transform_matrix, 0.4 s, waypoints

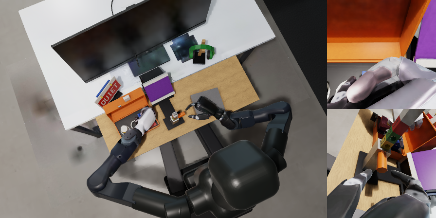R 348 -53 105, 23 87 -44, 87 2 50, 32, tips 16 92 171, 17 140 186, 0 92 117, -19 97 120, -36 104 117. L 451 150 73, 64 3 -77, 5 -100 -1, 81, tips -8 74 167, -6 167 175, 10 97 113, 24 100 112, 41 104 109. Camera 177 167 1456, 18 -8 -98, -44 -90 0
right matrix: -0.442 0.868 0.227 0.348 0.492 0.022 0.870 -0.053 0.750 0.497 -0.437 0.105; gripper: 0.032; thumb: 0.016 0.092 0.171; index: 0.017 0.140 0.186; middle: 0.000 0.092 0.117; ring: -0.019 0.097 0.120; little: -0.036 0.104 0.117
left matrix: 0.765 0.045 0.642 0.451 0.031 -0.999 0.034 0.150 0.643 -0.006 -0.766 0.073; gripper: 0.081; thumb: -0.008 0.074 0.167; index: -0.006 0.167 0.175; middle: 0.010 0.097 0.113; ring: 0.024 0.100 0.112; little: 0.041 0.104 0.109

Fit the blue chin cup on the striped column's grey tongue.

right matrix: -0.442 0.868 0.227 0.348 0.491 0.022 0.871 -0.053 0.751 0.496 -0.436 0.105; gripper: 0.039; index: 0.017 0.139 0.186
left matrix: 0.766 0.045 0.641 0.451 0.031 -0.999 0.033 0.150 0.642 -0.006 -0.766 0.072; gripper: 0.082; thumb: -0.007 0.074 0.167
